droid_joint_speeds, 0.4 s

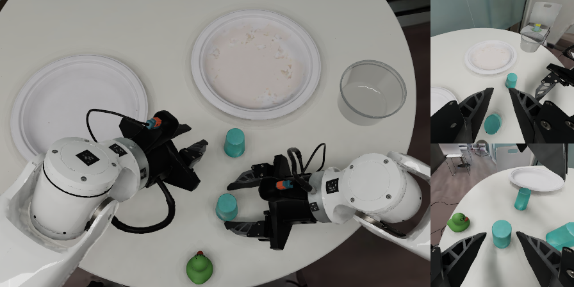R joints -97 -36 62 -117 19 25 32, 320 -59 43, 31 70 -65, 92 -40 0, 53. L joints 55 -50 -35 -108 -44 47 -10, 433 -32 117, 38 -63 -68, -86 -51 -1, 27. Camera 168 20 750, 35 -12 -93, -31 -95 0

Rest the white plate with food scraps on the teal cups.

[-0.07, 0.12, 0.11, -0.10, 0.10, 0.00, 0.01, 0.22, 0.00, 0.00, 0.00, 0.00, 0.00, 0.00, 0.00, 0.63]
